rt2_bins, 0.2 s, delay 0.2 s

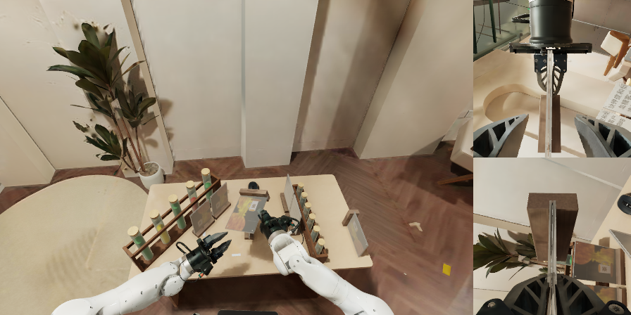R 507 -50 375, 89 38 -25, -12 -33 -94, 6. L 401 80 341, 54 -82 20, -13 -32 -94, 39. Camera -59 8 1243, 71 3 -71, 3 -100 -2

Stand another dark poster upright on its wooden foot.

0 128 128 128 128 128 128 255 139 118 129 128 128 128 255
